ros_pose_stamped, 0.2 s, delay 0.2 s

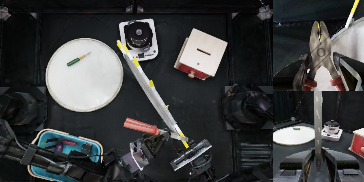R -86 -138 150, 84 53 -15, 54 -84 3, 10. L -74 -78 311, 53 -85 3, 5 -1 -100, 36. Camera -2 8 857, 9 -2 -100, -1 -100 1
right_pose: {position: {x: -0.0856, y: -0.1383, z: 0.1498}, orientation: {x: -0.726, y: -0.222, z: -0.628, w: 0.172}}
right_gripper: {position: 0.0101}
left_pose: {position: {x: -0.0745, y: -0.0783, z: 0.3105}, orientation: {x: -0.180, y: 0.672, z: -0.686, w: 0.212}}
left_gripper: {position: 0.0362}

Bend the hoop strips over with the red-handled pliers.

right_pose: {position: {x: -0.0847, y: -0.1383, z: 0.1497}, orientation: {x: -0.726, y: -0.220, z: -0.627, w: 0.177}}
right_gripper: {position: 0.0000}
left_pose: {position: {x: -0.0860, y: -0.0481, z: 0.3087}, orientation: {x: -0.191, y: 0.673, z: -0.686, w: 0.199}}
left_gripper: {position: 0.0000}
